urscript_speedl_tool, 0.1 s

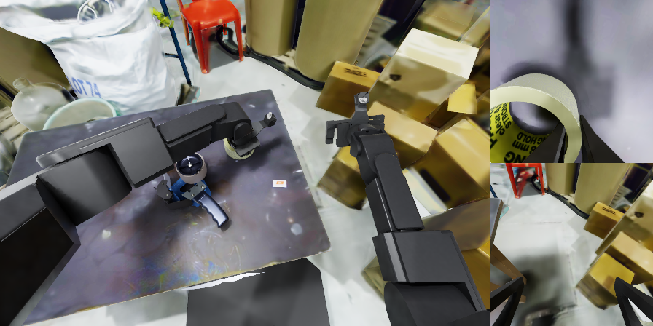R 288 513 408, 6 54 84, 99 -15 2, 99. L -6 575 355, 15 98 9, 47 1 -88, 14. Base. Camera 613, -2 88 47, 100 2 0

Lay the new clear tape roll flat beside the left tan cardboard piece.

speedl(in_tool([0.036, -0.012, -0.032, 0.05, -0.04, -0.04]), a=5) # right
rq_move(3) # right
speedl(in_tool([0.000, 0.000, 0.000, 0.09, -0.11, -0.08]), a=5) # left
rq_move(254) # left
set_base([0.000, 0.000, 0.00])
